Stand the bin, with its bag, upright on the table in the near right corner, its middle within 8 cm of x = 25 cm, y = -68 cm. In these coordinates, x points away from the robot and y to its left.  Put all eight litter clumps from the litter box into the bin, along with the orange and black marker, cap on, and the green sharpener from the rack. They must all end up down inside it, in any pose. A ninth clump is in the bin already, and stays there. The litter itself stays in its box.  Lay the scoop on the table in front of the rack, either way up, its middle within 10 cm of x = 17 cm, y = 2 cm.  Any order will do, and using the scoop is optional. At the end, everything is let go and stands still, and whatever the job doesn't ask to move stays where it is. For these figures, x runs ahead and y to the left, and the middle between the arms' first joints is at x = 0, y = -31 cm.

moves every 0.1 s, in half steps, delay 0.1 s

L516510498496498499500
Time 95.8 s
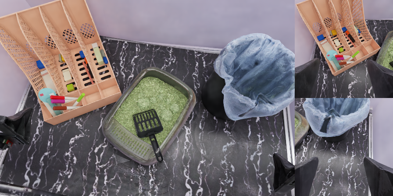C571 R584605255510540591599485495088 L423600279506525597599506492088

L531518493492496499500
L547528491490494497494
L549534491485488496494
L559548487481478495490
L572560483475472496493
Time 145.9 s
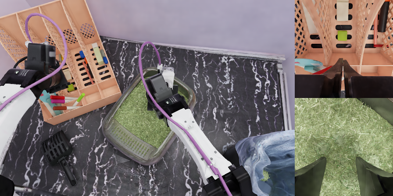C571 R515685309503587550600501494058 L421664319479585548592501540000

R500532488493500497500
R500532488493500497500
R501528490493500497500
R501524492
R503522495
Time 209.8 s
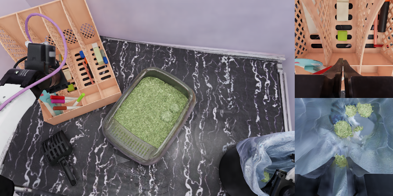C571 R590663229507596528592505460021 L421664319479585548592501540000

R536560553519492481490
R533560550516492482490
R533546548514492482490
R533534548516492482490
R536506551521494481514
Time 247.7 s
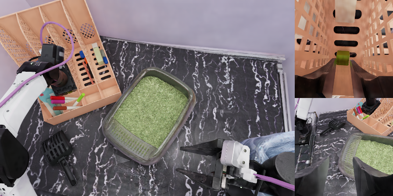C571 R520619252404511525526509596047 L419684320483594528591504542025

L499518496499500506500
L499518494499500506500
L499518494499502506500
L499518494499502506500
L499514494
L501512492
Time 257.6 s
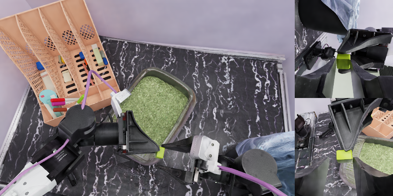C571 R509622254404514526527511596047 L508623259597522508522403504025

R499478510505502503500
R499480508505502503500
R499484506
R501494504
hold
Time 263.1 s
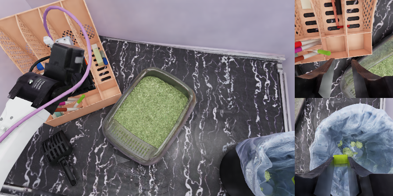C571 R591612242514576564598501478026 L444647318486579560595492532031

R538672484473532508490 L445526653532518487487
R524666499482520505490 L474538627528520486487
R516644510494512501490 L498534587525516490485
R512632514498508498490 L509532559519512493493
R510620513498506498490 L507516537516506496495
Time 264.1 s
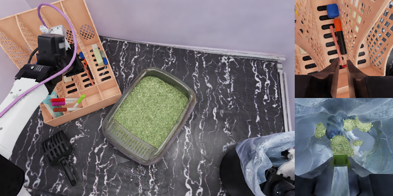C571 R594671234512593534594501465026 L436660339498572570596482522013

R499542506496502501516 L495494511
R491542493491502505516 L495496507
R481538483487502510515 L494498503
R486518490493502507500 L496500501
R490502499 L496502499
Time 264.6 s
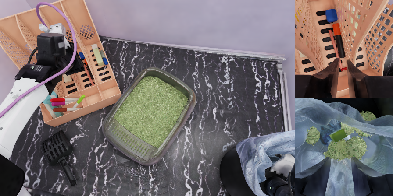C571 R595676234514594532593498464041 L435659340498570572596481521013

R490502499
R492502499
R494502499
R496502499
R496502499
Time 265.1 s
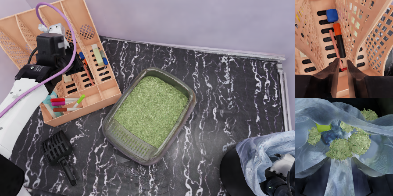C571 R594676235514594532593499463041 L435660340498570571596481521013

R496502499
hold
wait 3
R502474502504500499500 L502510500496500499500
R505446507510500497500 L504522499494500499500
R509400517517500493500 L506534501490500497500
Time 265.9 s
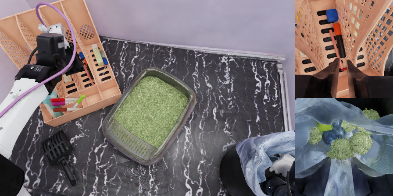C571 R593676234512594531593500464041 L435660340498570571596481521013

R514356530529500488500 L508546501487498496500
R517322534532500487500 L510548501485498494500
R514314524529500488500 L512542502487500494500
R507316509521500493500 L513532504489500494500
R503320495517500493500 L513526508491500493500
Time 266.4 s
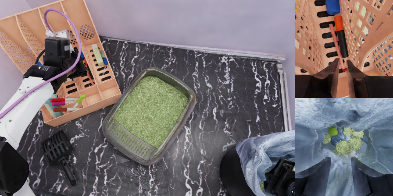C571 R596645242519584550594500465041 L436670340498576565596482524013

R492326485514498496500 L513524508491500493500
R479332481510496497500 L515526508491500491500
R435364481506484497500 L513528506491500491500
R394392483504474497500 L513526504491500493500
R352444483500462500500 L511520505491500493500
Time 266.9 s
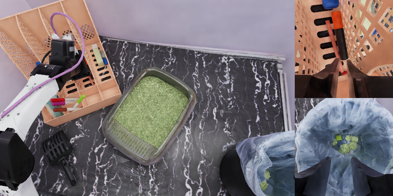C571 R587613243516576563596501473041 L438677340501580560595481525013

R344472484498464498500 L509514507493498495500
R349490488499472504500 L509504507495498495500
R351488493503478510500 L507498505
R369482503504492530500 L507494503
R381480513503500546500 L505494503
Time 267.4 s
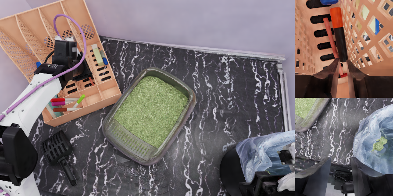C571 R552612239490579560599507507041 L438680340502581558594480526013

R408476519501512561500 L505494503
R418472522500516573500 L505496503
R422472521499516577500
R428474517498514581500
R430466516500514583500
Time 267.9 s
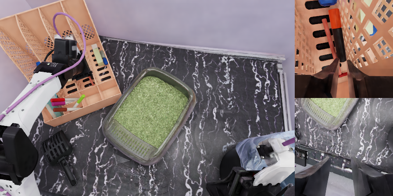C571 R538613240468576556591542496041 L439679341502582558594479526013

R428462517502512585500
R426460521502512585505
R425462527502512585505
R429478539502516583500
R430492549504518582500
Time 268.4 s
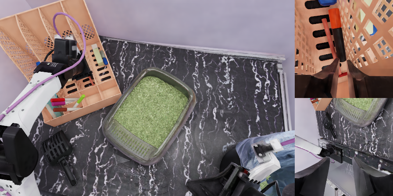C571 R526616240442561554562576481045 L439679341502582558594479526013

R439496553505518574500
R446488558510516567500
R453468551516512554500
R464458544519510546500
R476448532521506531500
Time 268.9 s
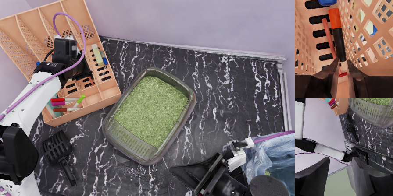C571 R518626247431543558530590468045 L439679341502582558594479526013

R485448524521504521500
R492452517520500513500
R494462511515500508500
R497472508513500506500
R497474508513500504500
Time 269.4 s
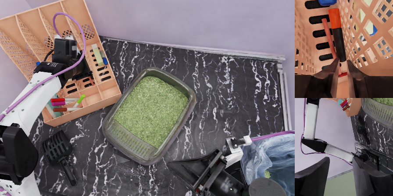C571 R517623249430537561524593471045 L439679341502582558594479526013

R499478506510500503500
R499484504508500501500
R500490502
R500492500
R500494500
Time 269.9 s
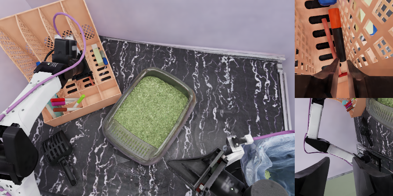C571 R516621250429533562523594475045 L439679341502582558594479526013

R500496500
R500496500
R500496500
R500496500
R500496500
R502496500
R502496500
R502496502
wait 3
R502504500
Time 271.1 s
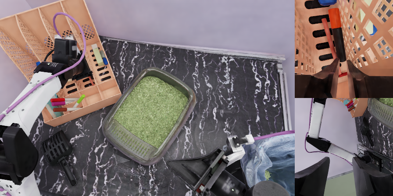C571 R516620250429532562522595476045 L439679341502582558594479526013

R502504500
R500504500 L500500500502500502500
R500504500 L500500500505500503500
R500504500 L500500500511500505500
L500500500515500506500
L499496496517500508500
L498476500523500509500
L499462506528500510500
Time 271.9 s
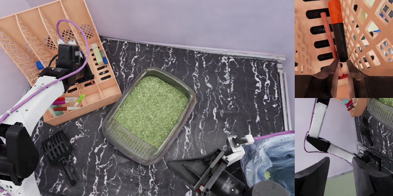C571 R516620250429533562523594476045 L439684340502580560594479526012

L495462507528500512500
L495462507524500513500
L495462507522500511500
L495462507518498510500
L494464503515500508500
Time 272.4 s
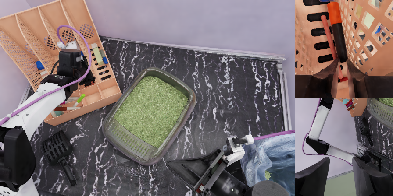C571 R516620250429533562523594476045 L439684340499574567595480524012

L496464501511500506500
L498464498509500505500
L498464500509500505500
L496464503508500503500
L497470505506500501500
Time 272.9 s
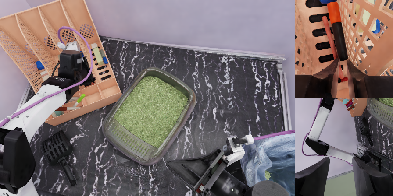C571 R516620250429533562523594476045 L439682340496572569596482523012

L499482506
L499496504
L500504502
L500504502
L500504502
hold
hold
L502502502
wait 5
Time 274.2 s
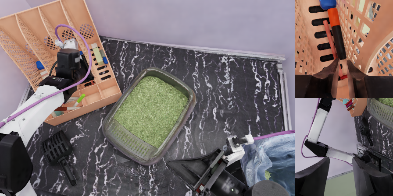C571 R516620250429533562523594476045 L439678340496570571596482523012

L500506500
L500508498
L500508498
L502508498
L502494498
L499482496
L498468500
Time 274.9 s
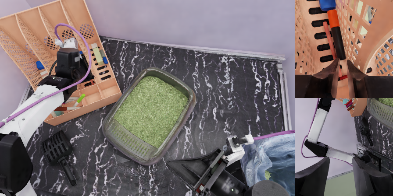C571 R516620250429533562523594476045 L439677341496570571596482523012

L496460503502500500500
L497464507504500501500
L495470509507500503500
L495486505
L496500503
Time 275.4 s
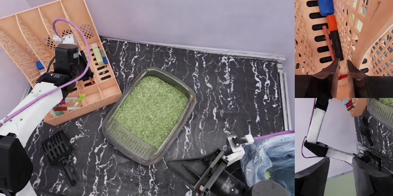C571 R516620250429533562523594476045 L439674342496570572596482522012

L498510502
L498520502
L498530500
L498538498
L498536498
L498532498
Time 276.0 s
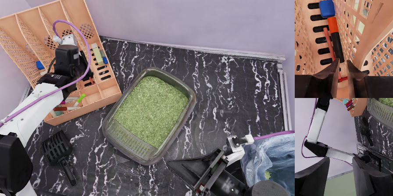C571 R516620250429533562523594476045 L439675343495568573596482523012

L499528496
L499526496
L499524496
L499524494
L501522494
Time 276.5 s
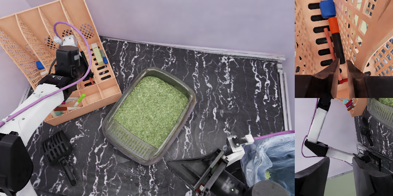C571 R516620250429533562523594476045 L438677343495567574596483523012

L501516496
L502506498
hold
L500496500
hold
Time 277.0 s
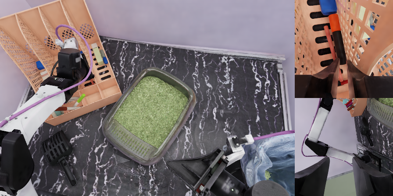C571 R516620250429533562523594476045 L438679343495568573596483523012

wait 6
L500502498
L502508498
L501514496498502498500
L501520496
L501520496
L502522498
L502522500
L502522500
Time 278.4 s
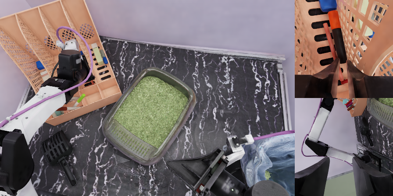C571 R516620250429533562523594476045 L439681342496568573596482522012

L502524500
L502526500
L500522500
L500518500
L500514500
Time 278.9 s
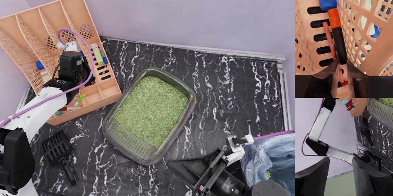C571 R516620250429533562523594476045 L439683341496568573596482522012

L502512500
L502512500
L502512500
L500512500
L500508500
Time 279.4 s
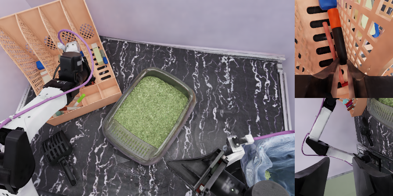C571 R516620250429533562523594476045 L439683342496568573596482522012

L500508500
L500508500
L500508500
L500508498
L499508496
L501508496
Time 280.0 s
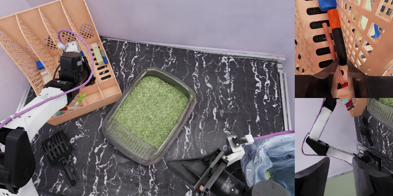C571 R516620250429533562523594476045 L439683342496567574596482522012

L499506496
L499508496
L499506496
L499506496
L499506496
L499506496
L499506496
L499506496
L499506496
L499506494496498503500
L499506494
L495506495496496503500
L493504493495492507500
L490504489495490509500
L488504488494488511500
L486506486492484511500
L486504484490484514500
L485506482490482514500
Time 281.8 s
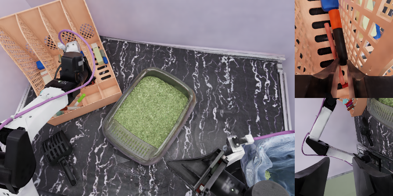C571 R516620250429533562523594476045 L438683342491567573596485525012

L487506482490484512500
L489506483491488509500
L490506485491490507500
L492506485491490507500
L492506485491492505500
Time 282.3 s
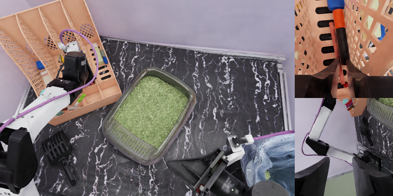C571 R516620250429533562523594476045 L437683342486568572595489529012

L492506485493492505500
L494500487492494503500
L496492488494496503500
L497480490
L497470492
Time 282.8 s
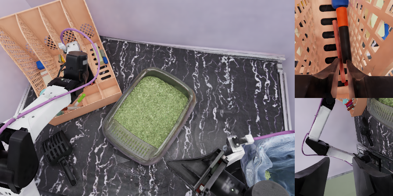C571 R516620250429533562523594476045 L436683340482570569594492533012

L497460494
L496450499
L496450503
L499450508508500499500
L501438524516500496500
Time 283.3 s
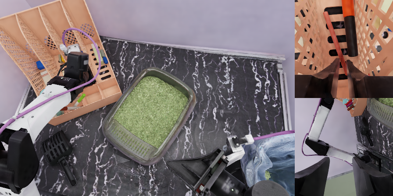C571 R516620250429533562523594476045 L436685335480576562594498533012

L505432534521500495500
L505432534521500495500
L505432536521500495500
L505434536521500495500
L505438532521500495500
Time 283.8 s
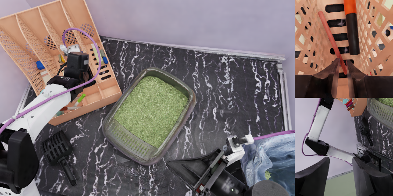C571 R516620250429533562523594476045 L436683337480575563594497533012

L503450524518500495500
L505460518514500496500
L504474512510500499500
L503490506
hold
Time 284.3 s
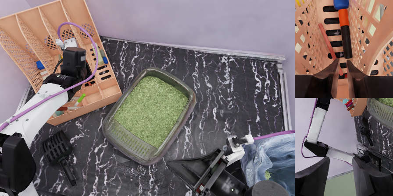C571 R516620250429533562523594476045 L436677339482570569594493533012

L498504500
L498506498
L500506498
L500506498
L500506498
L498506498
L498506498
L498506498
L500506498
L500500498499504496500
L500496498501508494500
L500490500503512490500
L502486498506516485500
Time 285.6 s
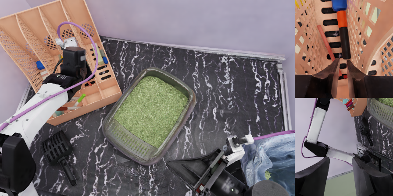C571 R516620250429533562523594476045 L437676340485570570595490531012

L498478500506518487500
L501472504508518487500
L507468517511516492500
L512470525512512496500
L511488521510510499500
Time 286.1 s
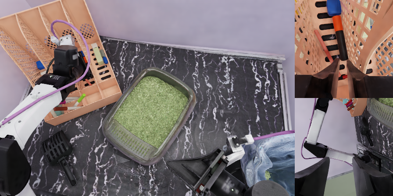C571 R516620250429533562523594476045 L437673342492568573596484525012

L511502519508508501500
L510518513506506499500
L509534507504506499500
L508548501
L507562495496506501500
